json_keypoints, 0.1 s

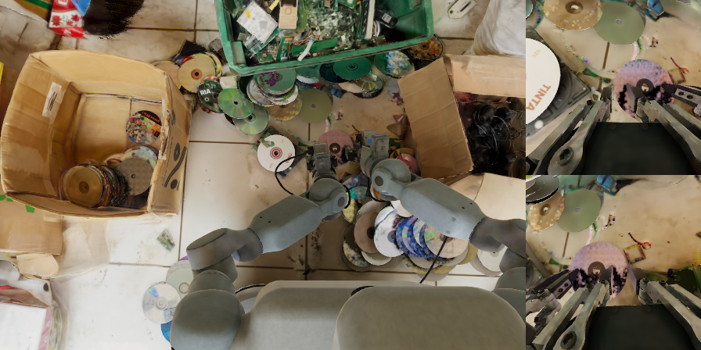R 475 -143 13, 49 17 -85, 11 -98 -13, 28. L 461 -44 12, 61 -4 -79, 12 -98 14, 24. Camera 136 131 1347, 18 1 -98, 0 -100 -1
{"right": {"points": [415.9, -163.8, 115.4, 472.4, -119.7, 16.2, 477.7, -166.9, 9.9]}, "left": {"points": [387.6, -39.3, 106.8, 463.8, -66.0, 15.3, 458.6, -22.4, 9.0]}}

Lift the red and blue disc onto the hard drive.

{"right": {"points": [411.8, -156.0, 115.1, 466.6, -110.2, 15.9, 472.1, -156.2, 8.7]}, "left": {"points": [386.4, -42.8, 107.7, 462.7, -70.7, 16.7, 457.5, -27.4, 9.7]}}
